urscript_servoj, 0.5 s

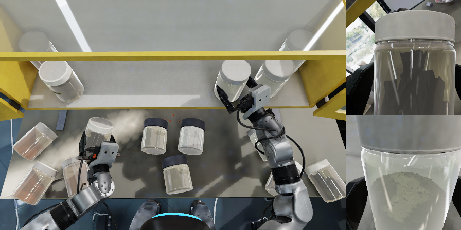R joints -54 -57 28 15 68 7 17, 453 -136 252, 82 56 7, 56 -83 0, 79. L joints -11 78 -30 -37 -52 22 60, 314 261 115, 94 30 -17, 15 -80 -58, 79. Camera 90 7 805, 41 3 -91, 6 -100 0
servoj([-0.9421, -0.9938, 0.4835, 0.2653, 1.1899, 0.1289, 0.3033]) # right
rq_move(9) # right
servoj([-0.1844, 1.3588, -0.5289, -0.6402, -0.9156, 0.3900, 1.0419]) # left
rq_move(9) # left

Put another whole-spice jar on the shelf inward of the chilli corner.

rq_move(99) # right
servoj([-0.0674, 1.3651, -0.4260, -0.8717, -0.7464, 0.1466, 1.2209]) # left
rq_move(99) # left
